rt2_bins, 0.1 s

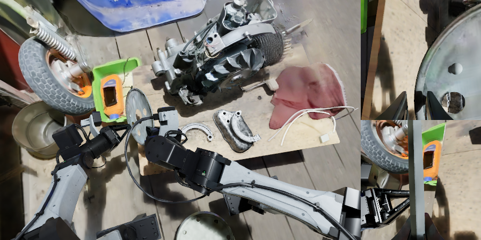R 292 53 185, 73 38 -57, 7 -87 -50, 8. L 348 143 81, 43 -77 -48, 3 -52 86, 19. Camera 144 1 750, 26 -7 -96, -28 -96 0

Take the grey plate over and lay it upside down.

0 128 128 128 128 128 128 255 128 128 128 128 128 128 202
